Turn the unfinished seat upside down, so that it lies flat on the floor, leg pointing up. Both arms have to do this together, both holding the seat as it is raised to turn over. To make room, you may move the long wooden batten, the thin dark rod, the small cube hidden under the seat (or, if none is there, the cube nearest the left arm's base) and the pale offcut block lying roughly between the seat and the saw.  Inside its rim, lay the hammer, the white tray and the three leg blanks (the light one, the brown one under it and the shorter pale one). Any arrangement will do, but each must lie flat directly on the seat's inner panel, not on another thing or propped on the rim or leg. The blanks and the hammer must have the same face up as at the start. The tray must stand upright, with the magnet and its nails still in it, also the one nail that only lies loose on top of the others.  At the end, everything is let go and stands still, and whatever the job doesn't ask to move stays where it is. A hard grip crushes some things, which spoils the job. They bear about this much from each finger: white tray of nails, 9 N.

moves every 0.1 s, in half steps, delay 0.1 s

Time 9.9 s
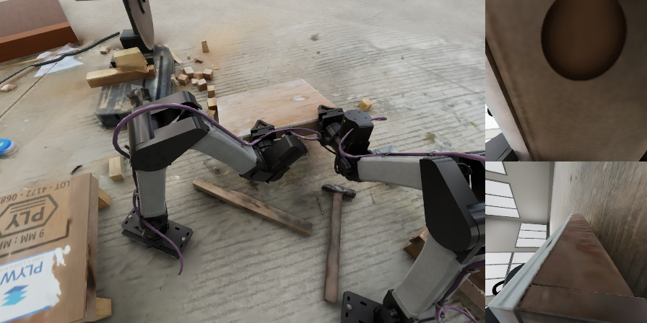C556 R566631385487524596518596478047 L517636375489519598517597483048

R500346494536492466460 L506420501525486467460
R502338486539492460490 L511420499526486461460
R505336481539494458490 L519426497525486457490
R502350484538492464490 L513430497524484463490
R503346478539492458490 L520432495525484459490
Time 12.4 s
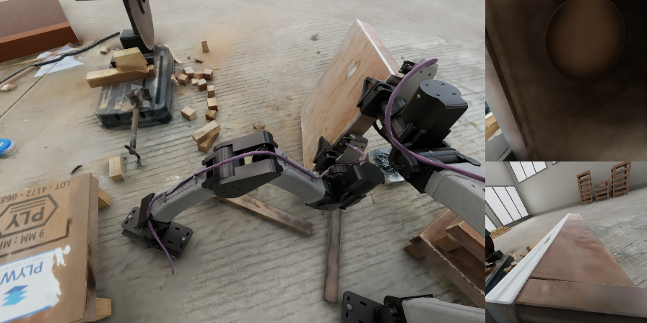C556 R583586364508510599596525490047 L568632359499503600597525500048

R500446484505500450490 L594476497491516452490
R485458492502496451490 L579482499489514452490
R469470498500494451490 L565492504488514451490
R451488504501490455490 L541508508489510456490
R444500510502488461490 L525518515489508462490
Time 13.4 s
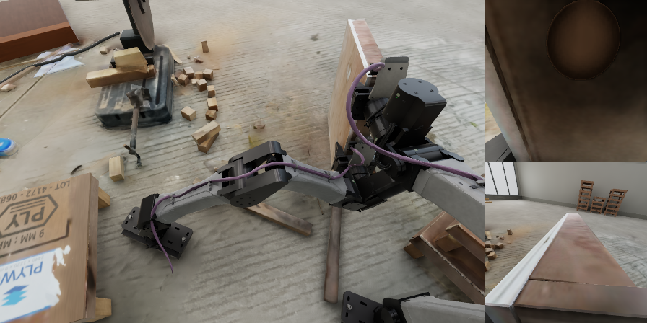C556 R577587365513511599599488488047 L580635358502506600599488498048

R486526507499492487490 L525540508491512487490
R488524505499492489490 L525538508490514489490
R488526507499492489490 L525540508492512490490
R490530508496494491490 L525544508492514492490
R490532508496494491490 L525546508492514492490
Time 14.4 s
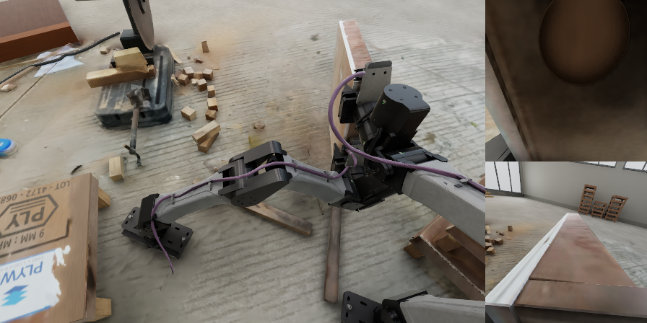C556 R572589365512509599598480490047 L579636359502506600598481500048

R502536509494496499490 L526550504490516499490
R502536509494496499490 L526550504490516499490
R504534507494496499490 L526550504490516499490
R504534507494496499490 L526548504490516499490
R504534507494496499490 L524546504490516499490
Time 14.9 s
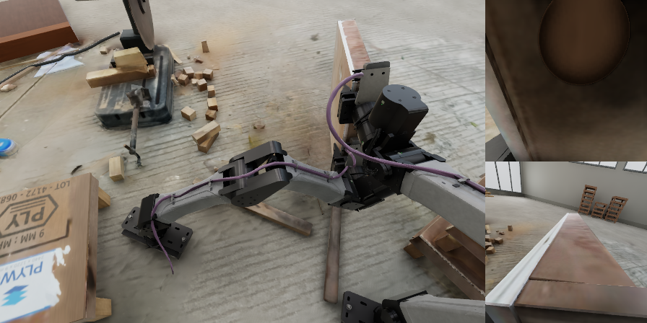C556 R572589366512509599597479490047 L579637359502506600598480500048

R507532506494496500490 L524544502489516501490
R507530506494498500490 L522542502489516501490
R509528506493498502490 L520540501491516504490
R509528506493498502490 L520540501491516504490
R509526506493498502490 L520538501491514504490
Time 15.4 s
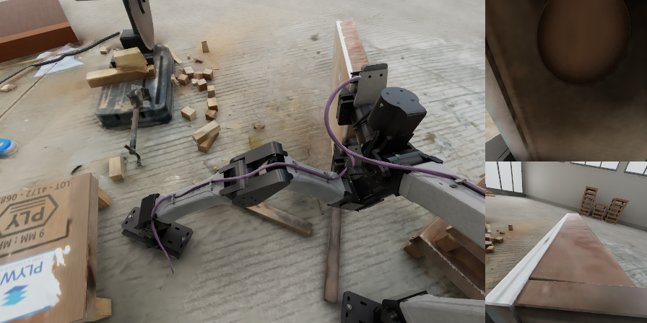C556 R571590366511508599597478491047 L580637359502506600598478499048

R509526506493498502490 L518538501491514504490
R509526506493498502490 L518538501491514504490
R509526506493498502490 L518536501491514504490
R509526506493498502490 L518538501491514504490
R509526506493498502490 L518536501491514504490
R509526506493498504490 L518536501491514504490
R509526506493498504490 L518536501490514506490
R509526506493498504490 L518536501490514506490
R509524506493498504490 L518536501490514506490
R509524506493498504490 L518536501491514504490
R509526504493498504490 L518536501491514504490
R508514502495500503490 L517524498493512504490
R507500498 L515512498495512505490
R506490493498500501490 L514500495497510503490
R504478491500500502490 L510486494499508504490
R503468486502500500490 L508474494500506502490
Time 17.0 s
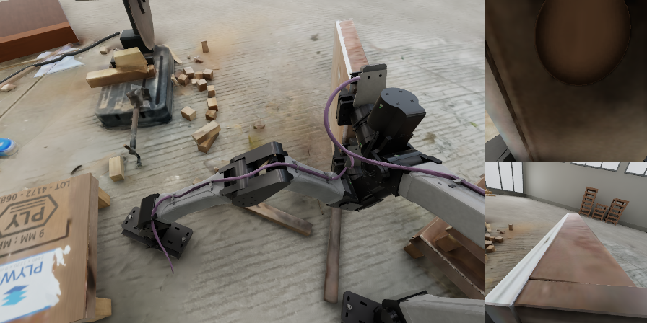C556 R571590366510508599597478492047 L580638359503506600597478499048

R500456484 L504462493502504500490
R499446481506500500490 L502450492504502501490
R497434479508500500490 L498438491506500500490
R495428486508498500490 L496430501506498500490
R497420495508496500490 L494424509504496499490
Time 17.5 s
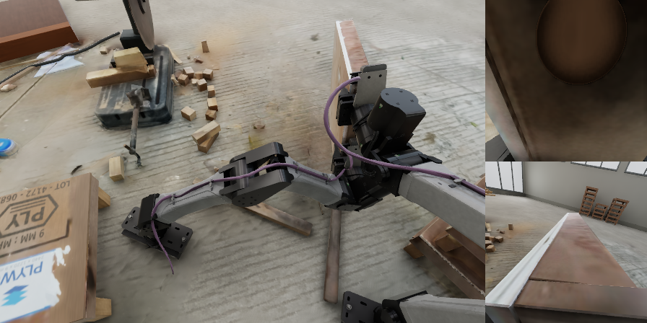C556 R571590366511508599597478492047 L580638360503505600597477498048

R496418507508496500490 L493424521504494501490
R492418516510494501490 L492424531502492500490
R492420523512492501490 L490428539501490502490
R491422527514490502490 L489432545501488502490
R487422528514488502490 L484434546501486502490
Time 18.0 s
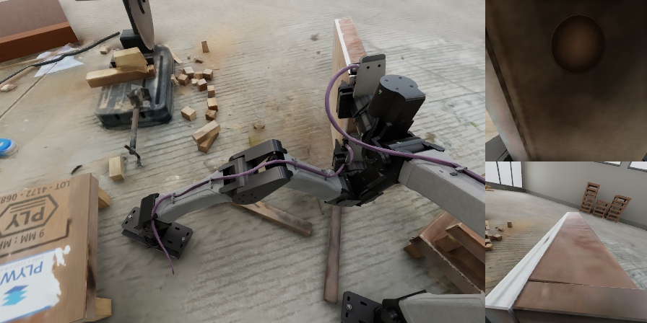C556 R571589370511512599597477492047 L581635363504506600597476498048

R483424527514484502490 L481434549501484502490
R482436522514484502490 L479446542501482502490
R481446518514484503490 L479458536501482504490
R481458512512486503490 L476468529501484504490
R481464510511488505490 L475474525500484506490
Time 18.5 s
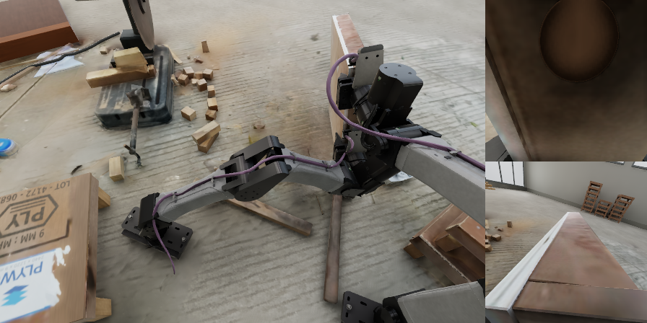C556 R572588376509513599597476494047 L582635368503508600597476499048

R482464508511490505490 L474474522502486507490
R484470506509490504490 L474478520504484507490
R485474509509490506490 L472482520504486509490
R485476509509490506490 L472484520504486509490
R485482511508490508490 L474490520504486509490
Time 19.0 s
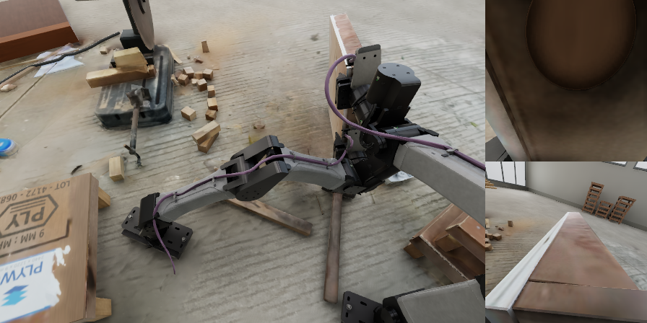C556 R571589377508513599597474495047 L582635369503510599597474500048

R486488513508490508490 L474494520502486509490
R486488513506492508490 L474496520502486509490
R489488512508492508490 L474496520502486509490
R491486510508492510490 L473496518503488511490
R493486511507494512490 L473494518503488511490
R493486511507494512490 L475494518503488513490
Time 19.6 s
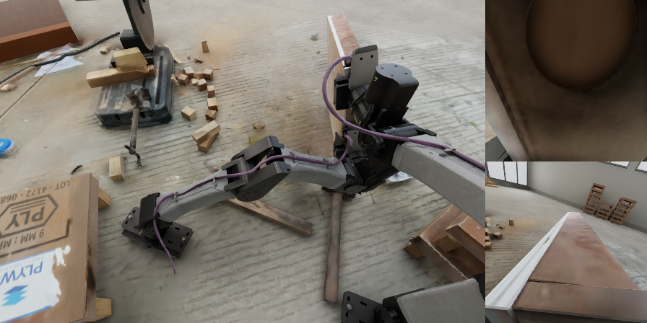C556 R570589378507513599596473497047 L582636370502510599596472501048

R494486509507494512490 L473494518503488513490
R494484509507494512490 L475494518503488513490
R494486509507494512490 L475494516503488513490
R494486509507494512490 L475494516503488513490
R496486509507494512490 L475494516503490513490
R496486509507494512490 L476496514503490513490
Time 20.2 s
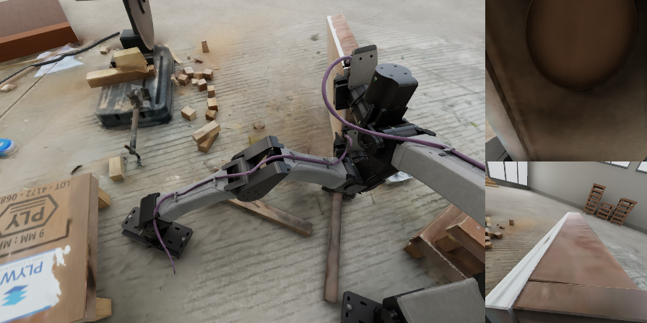C556 R570589378507513599596472497047 L582635370502510599596472501048

R496486509507494512490 L478496515503490513490
R496486507507494512490 L478496515501492513490
R496486507507494512490 L478496515503492513490
R496486507507494512490 L478496513503492513490
R496486507507494512490 L478498513503492513490
R496486507507494512490 L481496512501492513490
R496486507507494512490 L481496512501492511490
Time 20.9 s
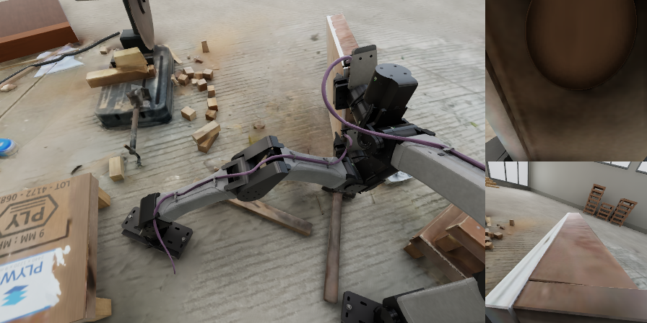C556 R570589378506512599596472497047 L582636370502510599596472501048

R496486507507494512490 L480496514501492513490
R496486507507494512490 L479496511503492513490
R497486505505494512490 L481496512503492513490
R497486505507494512490 L481496512503492511490
R497486505507494512490 L481496512503492511490
R497486505505496512533 L481496512503492511490
R497488505505496512533 L479496511503492511490
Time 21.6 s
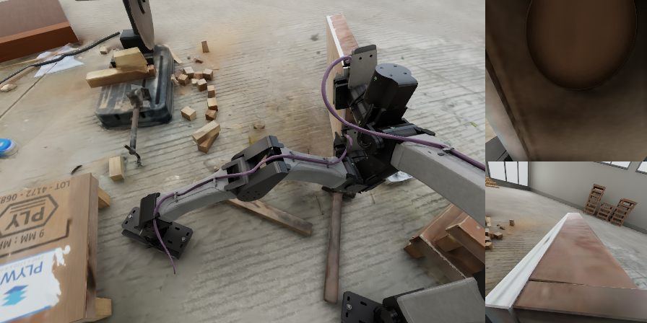C556 R570589378506512599596473497048 L582635370501510599596472502048

R497488505505496512528 L481496512503492513490
R497480497505500505500 L483494510502494515490
R500482484504504501500 L483492508502494517490
R502490476503508497500 L485492509501494519490
R504500462501512494500 L485492509501494519490
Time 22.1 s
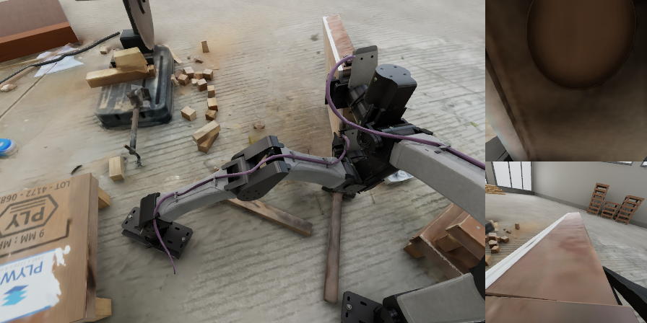C556 R570590380503512599598479500078 L582636370501510600595469503048

R508506451500514494500 L485492509501494519490
R507500454500514494500 L486492507501494519490
R508492459502514492500 L486492507501494519490
R509492463502514492500 L486494507502494517490
R508500461502512492500 L486496505502494515490
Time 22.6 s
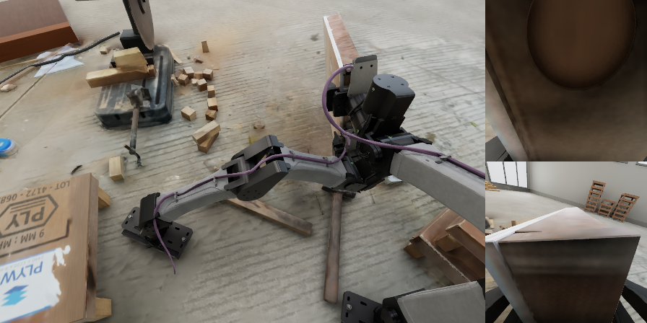C556 R570593375507513599597478496078 L582636371501510599595470502048

R507498465500512492500 L484498504503494513490
R507496465502512492500 L484498504503494513490
R506492467502512492500 L484498504501494511490
R507496465500510492500 L485500502502494509490
R508494469500510492500 L485500502502494507490
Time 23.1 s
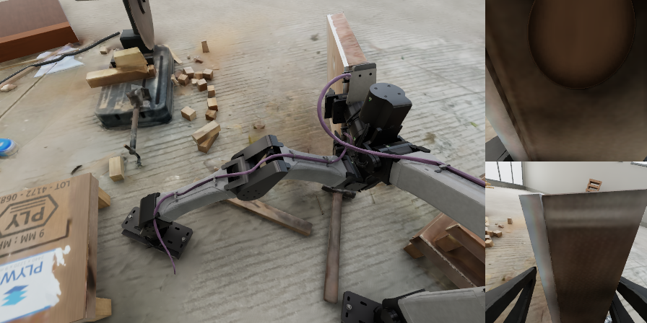C556 R570596371511514598597477493078 L582635371501510599596473502048

R506490475502508492500 L485500502502494507490
R505490479502508492500 L485500502502494507490
R505490481502506492500 L485500502502494507490
R502490482500506492500 L485500502501494504490
R502490482500506492500 L485500502501494504490
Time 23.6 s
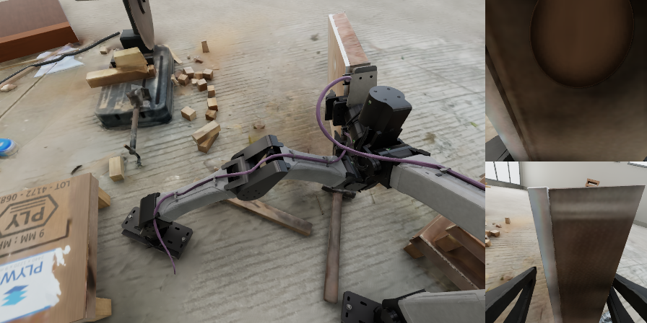C556 R571596370513513598597476491078 L582635371501510599597475502048

R502490484500504494500 L485500502501494504490
R505498489499504496500 L485500502501494504490
R505506495 L487500503501494504490
R502512500 L487500503501494502490
R498510501 L487500503501494502490
